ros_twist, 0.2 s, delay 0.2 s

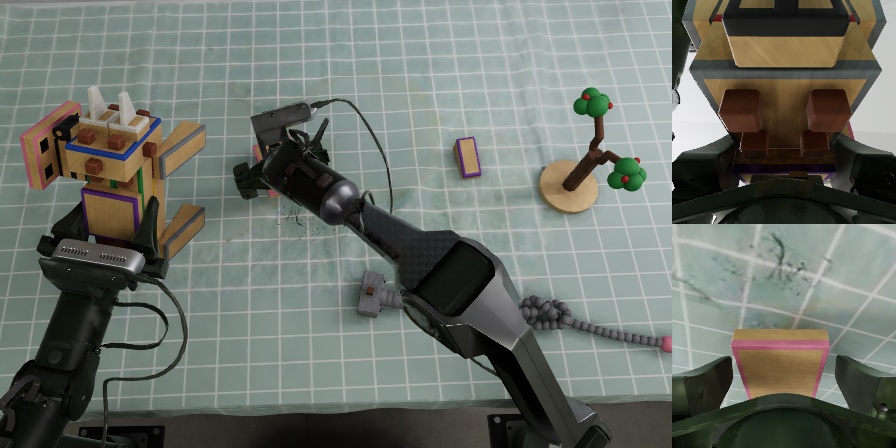R 438 68 41, 47 15 -87, -31 95 0, 90. L 287 231 248, 98 -21 -3, 21 98 5, 63. Camera 3 -12 856, 38 -1 -93, -3 -100 0

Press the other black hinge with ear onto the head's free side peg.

right_twist: {linear: {x: 0.000, y: 0.000, z: 0.000}, angular: {x: 0.00, y: 0.00, z: 0.00}}
right_gripper: {position: 0.089}
left_twist: {linear: {x: 0.000, y: -0.003, z: -0.001}, angular: {x: 0.00, y: 0.00, z: 0.00}}
left_gripper: {position: 0.022}
